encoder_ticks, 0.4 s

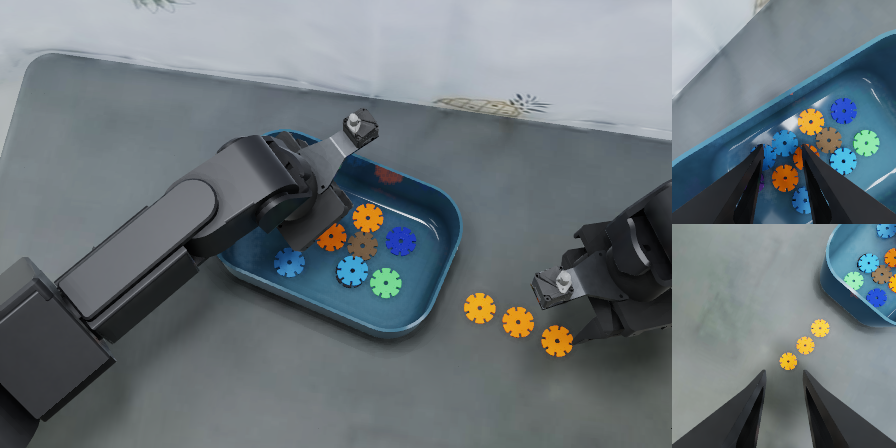R joints -73 42 95 -84 -43 69 26, 367 -174 99, -26 34 -90, 88 46 -8, 38. L joints 34 -22 -49 84 40 -7 -68, 474 78 31, 29 -32 -90, -72 -69 1, 40. Camera 100 10 1030, 33 5 -94, 15 -99 0
1220,2531,3131,1092,1563,2834,2339,38,2437,1795,1495,3002,2500,1974,1277,40

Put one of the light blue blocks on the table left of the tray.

1220,2531,3131,1092,1563,2834,2339,38,2442,1807,1488,2973,2498,1962,1289,40
